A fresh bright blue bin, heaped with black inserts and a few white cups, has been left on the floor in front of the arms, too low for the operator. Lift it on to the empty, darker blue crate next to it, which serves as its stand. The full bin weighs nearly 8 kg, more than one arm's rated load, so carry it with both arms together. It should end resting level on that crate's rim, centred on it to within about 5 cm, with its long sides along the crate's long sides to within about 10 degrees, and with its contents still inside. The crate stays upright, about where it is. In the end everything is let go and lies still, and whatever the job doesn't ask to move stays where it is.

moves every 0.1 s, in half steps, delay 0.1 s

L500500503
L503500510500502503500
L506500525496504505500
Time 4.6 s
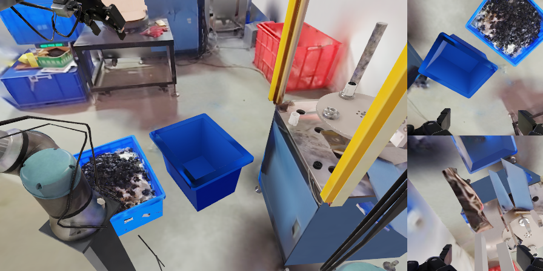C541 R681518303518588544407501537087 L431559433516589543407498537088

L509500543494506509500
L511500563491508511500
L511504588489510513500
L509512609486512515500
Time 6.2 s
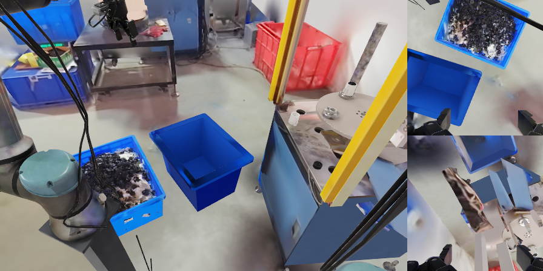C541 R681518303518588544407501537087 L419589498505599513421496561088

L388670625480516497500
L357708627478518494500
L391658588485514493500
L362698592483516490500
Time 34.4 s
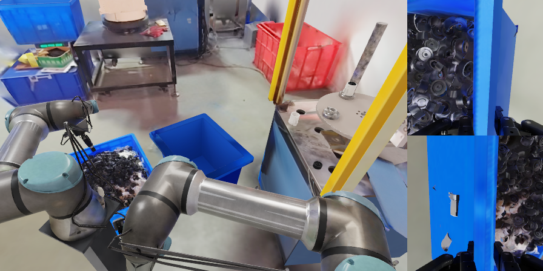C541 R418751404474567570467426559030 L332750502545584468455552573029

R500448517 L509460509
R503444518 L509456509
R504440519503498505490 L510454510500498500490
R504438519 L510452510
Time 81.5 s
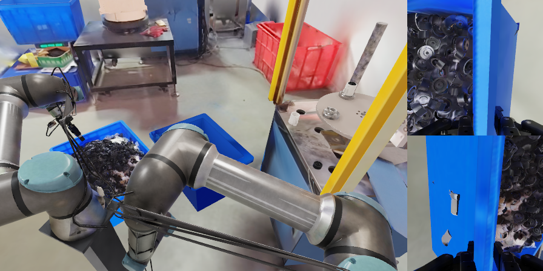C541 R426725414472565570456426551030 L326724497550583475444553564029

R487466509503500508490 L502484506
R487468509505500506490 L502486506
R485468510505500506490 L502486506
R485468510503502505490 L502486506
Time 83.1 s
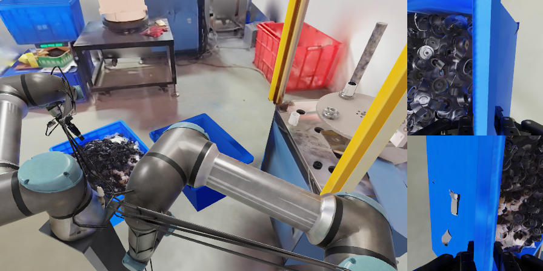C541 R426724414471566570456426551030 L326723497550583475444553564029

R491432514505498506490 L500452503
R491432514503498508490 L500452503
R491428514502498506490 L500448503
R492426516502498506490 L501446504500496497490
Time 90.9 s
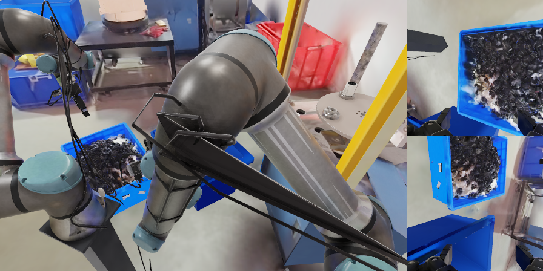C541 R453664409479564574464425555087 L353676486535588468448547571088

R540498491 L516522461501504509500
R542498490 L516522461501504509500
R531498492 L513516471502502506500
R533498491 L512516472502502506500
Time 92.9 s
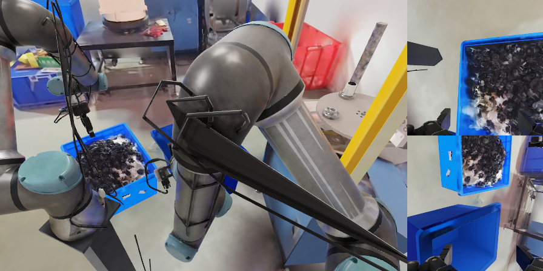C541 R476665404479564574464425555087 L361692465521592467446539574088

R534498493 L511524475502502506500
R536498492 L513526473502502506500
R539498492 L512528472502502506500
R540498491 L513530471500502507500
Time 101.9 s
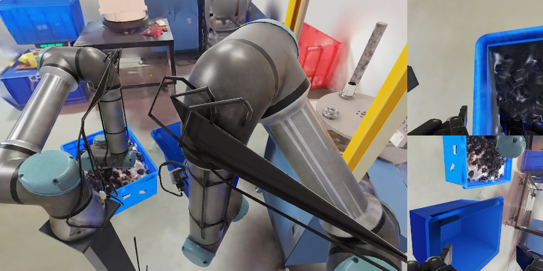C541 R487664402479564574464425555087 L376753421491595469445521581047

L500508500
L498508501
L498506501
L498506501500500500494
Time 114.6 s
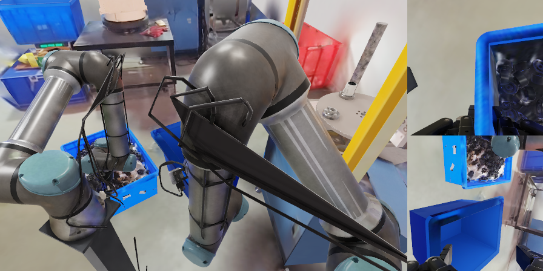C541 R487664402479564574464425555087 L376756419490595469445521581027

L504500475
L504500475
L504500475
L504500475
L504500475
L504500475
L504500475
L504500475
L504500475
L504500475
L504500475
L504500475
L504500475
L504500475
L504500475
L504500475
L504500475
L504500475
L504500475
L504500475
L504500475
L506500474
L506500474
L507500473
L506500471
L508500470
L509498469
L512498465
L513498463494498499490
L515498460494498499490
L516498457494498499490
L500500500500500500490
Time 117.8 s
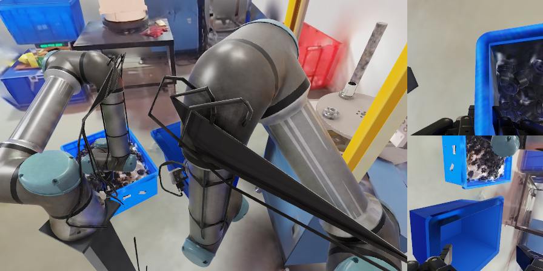C541 R487664402479564574464425555087 L377756419490594468445521581027

L500500500500500500490
L494500509
L494500509
L494498509
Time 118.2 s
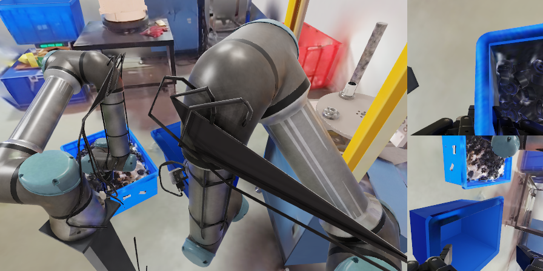C541 R487664402479564574464425555087 L377756419490594468445521581027

L496496508
L490498517
L490498517
L490498517
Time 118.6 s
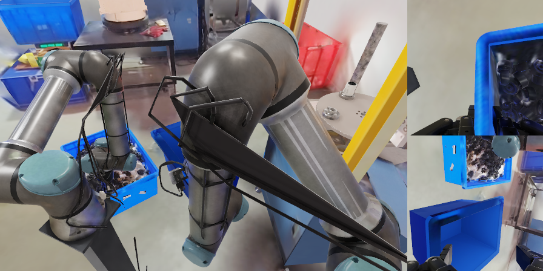C541 R487664402479564574464425555087 L377756419490594467445523580027

L490498517
L490498517
L490498517
L490498517
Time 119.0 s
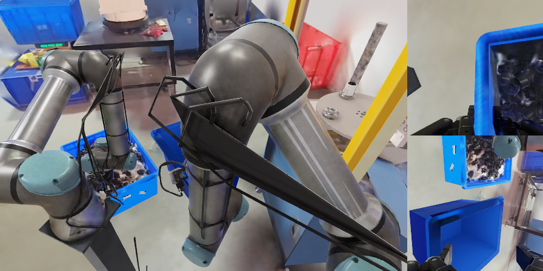C541 R487664402479564574464425555087 L377756419491594466445523580027

L490498517
L490498517
R492510503 L490498517
R487518507 L490498517
R481528511 L490498517
R478534514 L490498517
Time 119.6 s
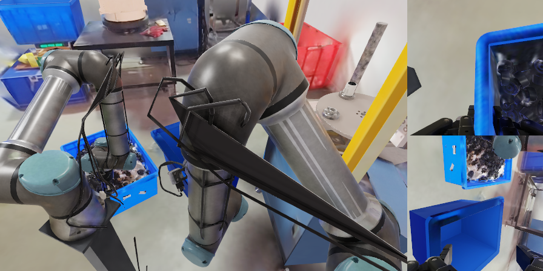C541 R486665402479564574464425555087 L377756419491594466445524580027

R476538515498498501500 L490498517
R474540516 L490498517
R474540516 L490498517
R477538516 L490498517
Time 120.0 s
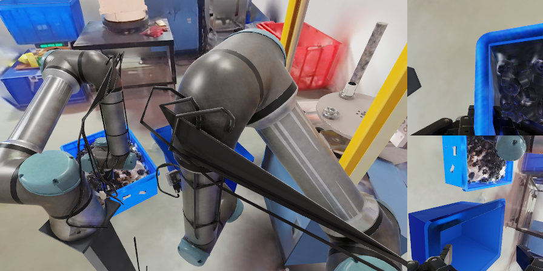C541 R483669404479564574464425555087 L377756419491594466445524580027

R477538516 L492498516
R477538516 L492498516
R477540516498498501500 L492498516
R476540517 L492498516
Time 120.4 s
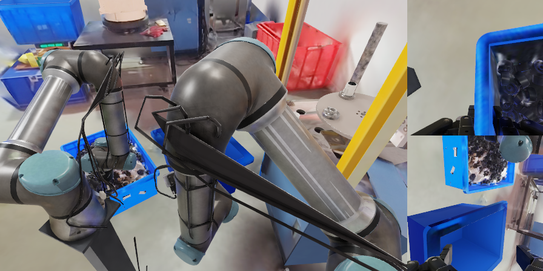C541 R480674405478564573464425555087 L376756419491594466445523580027

R476542517 L493498517
R476542517 L493498517
R476542517 L493498517
R479534515 L493498517
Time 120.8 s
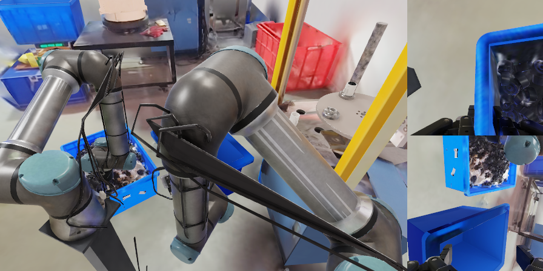C541 R477679407477565573464425555087 L376756419491594466445524580027

R479534515 L493498517
R479534515498498501500 L493498517
R479536515 L493498517
R477540516 L493498517
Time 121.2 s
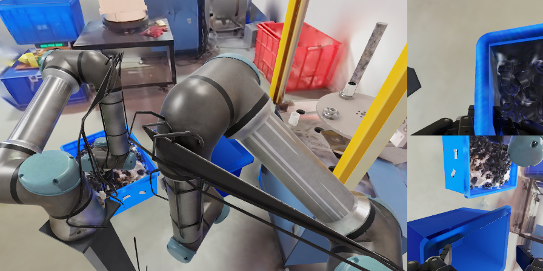C541 R474683409477565573464425555087 L376756419491594466445524580027

R477540516 L493498517
R474542516 L493498517
R474542516498498501500 L493498517
R474542516 L493498517
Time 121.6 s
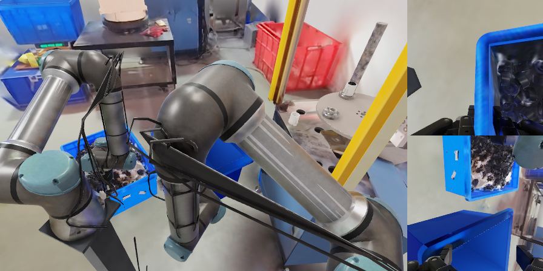C541 R471687411476565572464425556087 L376756419491594466445524580027

R476542517 L493498517
R476542517 L494498516
R476542517 L494498516
R476542517498498501500 L494498516
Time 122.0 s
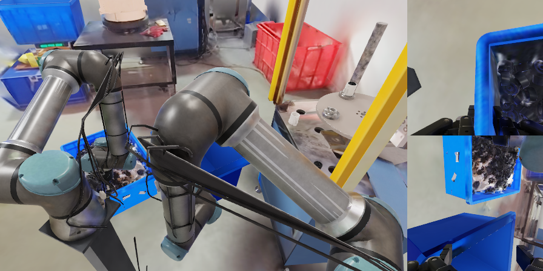C541 R468692413475565572464425556087 L376756419491594466445524580027

R476542517 L493498517
R476542517 L494498516
R481536514 L494498516
R481534514 L494498516
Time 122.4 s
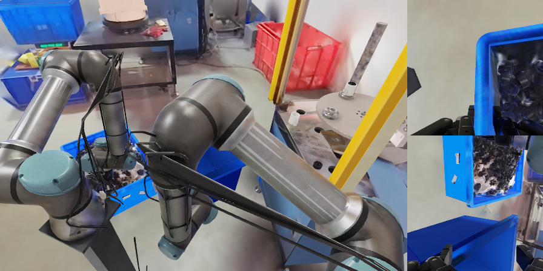C541 R465697415474565571464425556087 L376756419491594466445524580027

R481536514497498500500 L494498516
R479538515 L494498516
R477540516 L494498516
R476540517 L494498516
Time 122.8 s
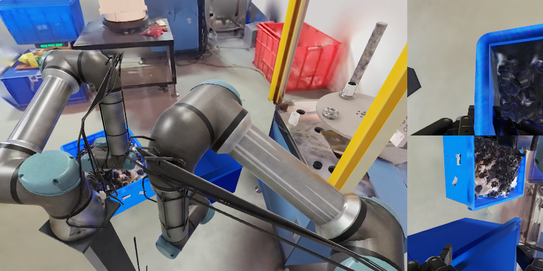C541 R462701417474566571464425556087 L376756419491594466445524580027

R476540517498498501500 L494498516
R476540517 L494498516
R477540516 L494498516
R476540517 L494498516
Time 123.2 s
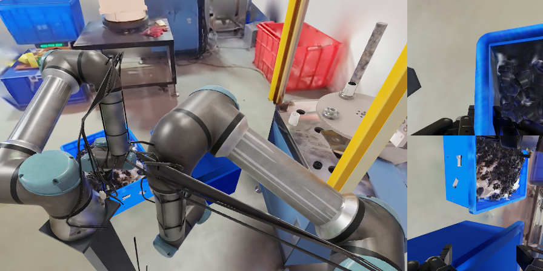C541 R459705419473566570464426556087 L376756419491594466445524580027

R476540517498498501500 L494498516
R476540517 L494498516
R476540517 L494498516
R476540517497498500500 L494498516
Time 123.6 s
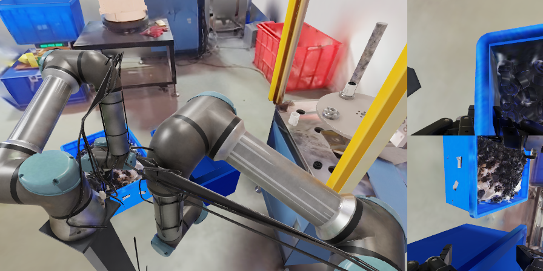C541 R456710421472566570464426556087 L376756419491594466445524580027

R476542517 L494498516
R476542517 L494498516
R481532514 L494498516
R481532514498498501500 L494498516
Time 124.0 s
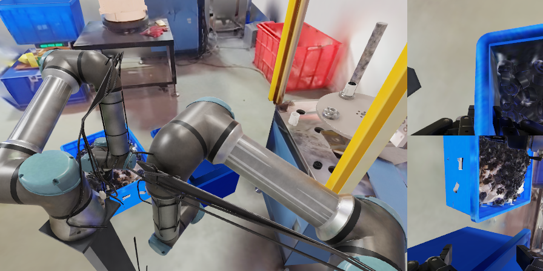C541 R453714423471567569463426556087 L376756419491594466445524580027

R481532514 L494498516
R479536515 L494498516
R477538516498498501500 L494498516
R474540516 L494498516
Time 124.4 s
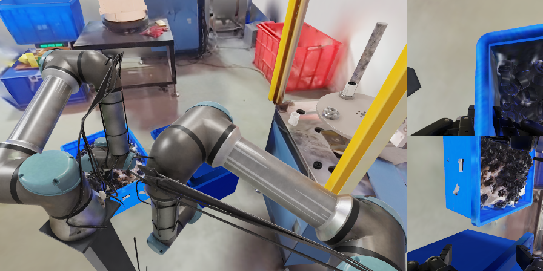C541 R450718424471567568463426556087 L376756419491594466445524580027

R473540517498498501500 L494498516
R473540517497498500500 L494498516
R481532514 L494498516
R481532514497498500500 L494498516
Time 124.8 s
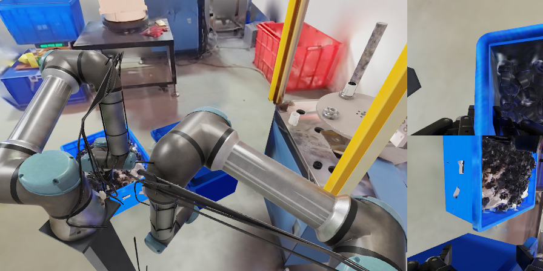C541 R446722426470567568463426557087 L376756419491594466445524580027

R481532514 L494498516
R477534516497498502500 L494498516
R476536517 L494498516
R474538519497496502500 L494498516
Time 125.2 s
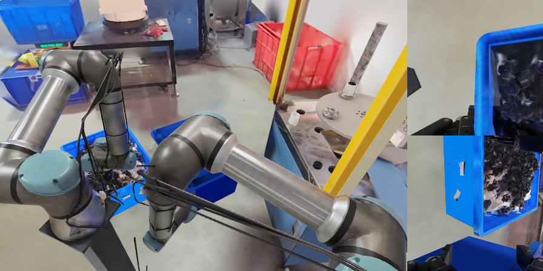C541 R444726428469568567463427557087 L376756419491594466445524580027

R474538519 L494498516
R474538519 L494498516
R476538517 L494498516
R474538519498498501500 L494498516
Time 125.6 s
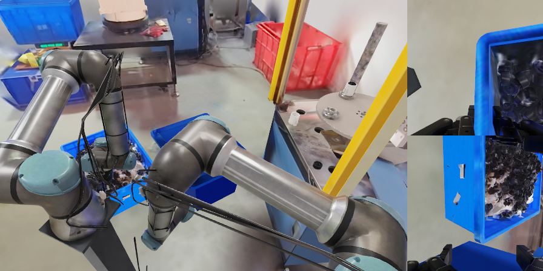C541 R440730430467568566463427557087 L376756419491594466445524580027

R474538519498496501500 L494498516
R471536518 L494498516
R471536518496496501500 L494498516
R471536518 L494498516
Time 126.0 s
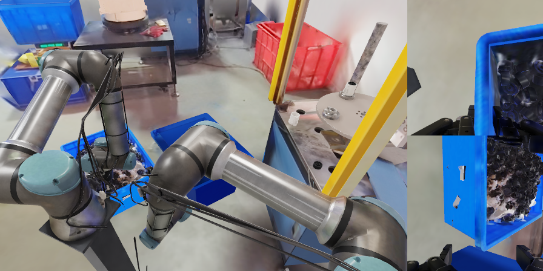C541 R437734432466568565463427557087 L376756419491594466445524580027

R471536518 L494498516
R474534519497496502500 L494498516
R479530515 L494498516
R481526514 L494498516
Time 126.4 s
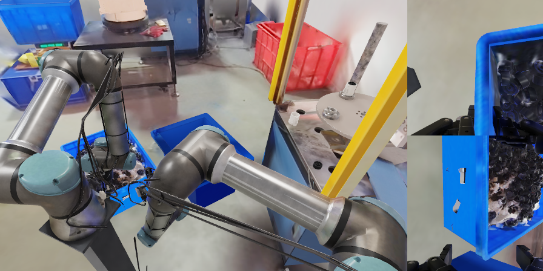C541 R433738434465569564462428558087 L376756419491594466445524580027

R481522514497496502500 L494498516
R481520514 L494498516
R481518514 L494498516
R482516513497498500500 L494498516
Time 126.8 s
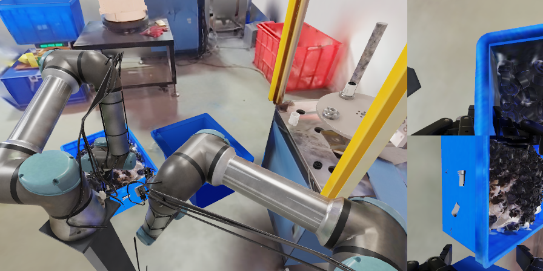C541 R430740436463569562462428558087 L376756419491594466445524580027

R484516512497498500500 L494498516
R485514510 L494498516
R487514509498498501500 L494498516
R489512508 L494498516
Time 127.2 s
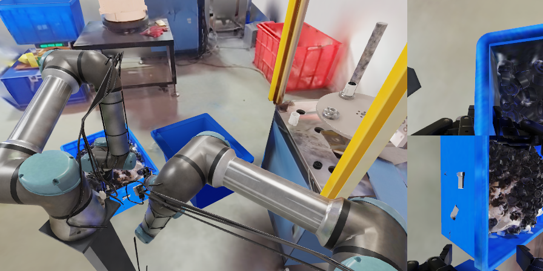C541 R428742437463569561462428558087 L376756419491594466445524580027

R490512507498498501500 L494498516
R492510506 L494498516
R493510507 L494498516
R495510506497498500500 L494498516
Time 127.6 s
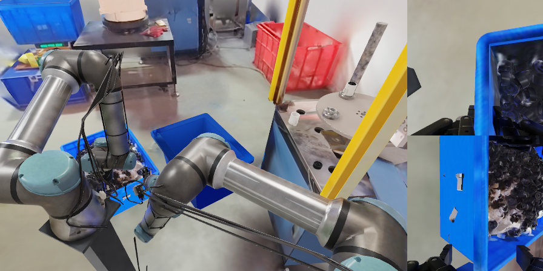C541 R426743438462569561462428558087 L376756419491594466445524580027

R495508506 L494498516
R496508505 L494498516
R496508505 L494498516
R496508505 L494500516
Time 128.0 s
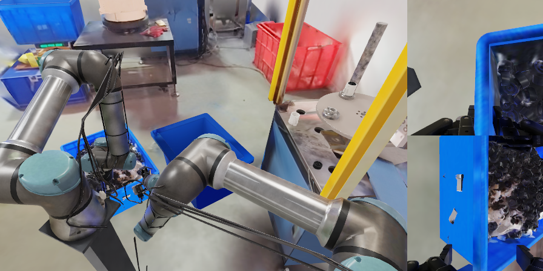C541 R425743439461570560461429558087 L376756419491594466445524580027

R496508505498498501500 L494500516
R495508503 L494498516
R497508502 L494498516
R497508502 L494500516
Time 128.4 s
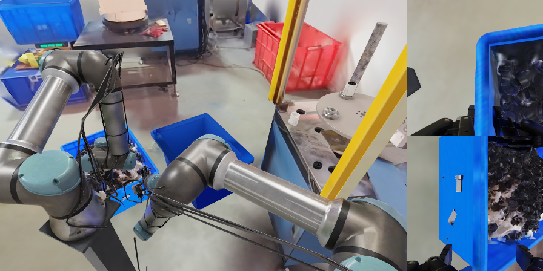C541 R424744439461570559461429558087 L376756419491594466445524580027

R498508504 L494500516
R496508505 L494500516
R498506504 L494498516
R500506503 L494500516
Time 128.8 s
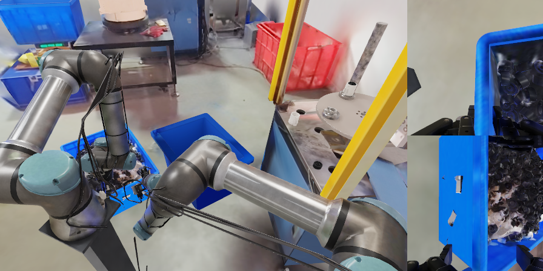C541 R424744439460570559461429558087 L376756419491594466445524580027

R501504502 L494500516
R501504502 L494500516
R501504502 L494498516
R503504500 L494500516
R503504500 L494500516
R503504500 L494500516
R503504500 L494500516
R503504500 L496500518
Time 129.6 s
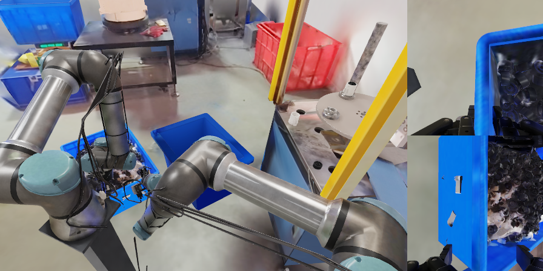C541 R423745440460570559461429558087 L376756419491594466445523580027

R503504500 L496500518
L496500518
L496500518
L496500518
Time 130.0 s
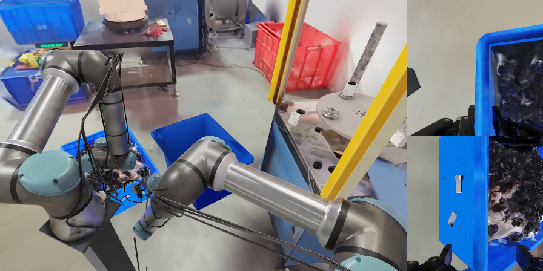C541 R424745440460570559461429559087 L376756419490594466445523580027

L496500518
L496500518
L494500516
L494500516
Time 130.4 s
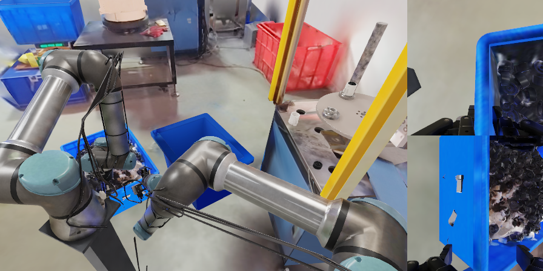C541 R424745440460570559461429559087 L376756419491594466445524580027

R495508506498498501487 L494500516
R489514513498498501487 L494500516
R489520515498498501487 L494500516
R487524519 L494500516
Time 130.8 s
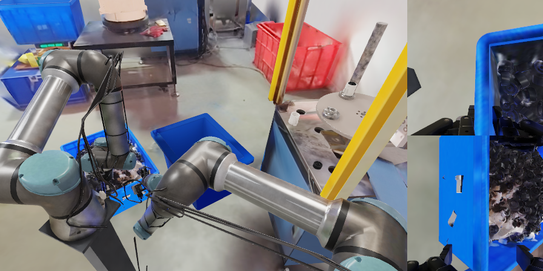C541 R423746440460570559461429559083 L376756419491594466445523580027

R487524519499498498479 L494500516
R488524518499500498486 L494500516
R490522517499500498486 L494500516
R489520515500500500478 L494500516
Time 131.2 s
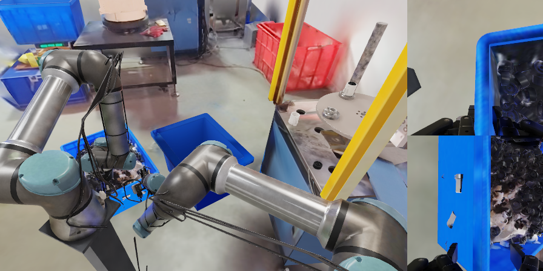C541 R422749443460571558461429559070 L376756419491594466445523580027

R491518514500500500485 L496500518
R491516514500500500492 L496500518
R492516513500500500492 L496500518
R493514510 L496500518
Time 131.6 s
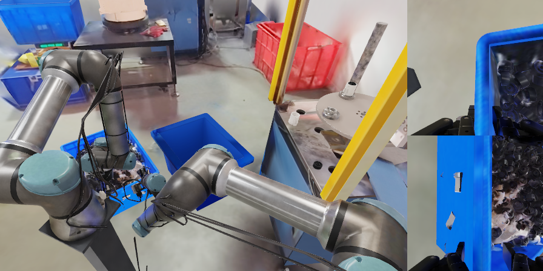C541 R420751444460571558461429559053 L376756419491594466445523580027

R493514510 L496500518
R494512509500500500494 L496500518
R494512509500500500494 L496500518
R496510508500500500494 L496500518
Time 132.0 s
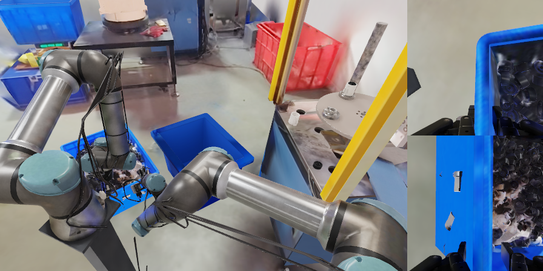C541 R419752446460571558461429559051 L376756419490594466445523580027

R496508508 L496500518
R496508505 L496500518
R496508505 L496500518
R496508505 L496500518
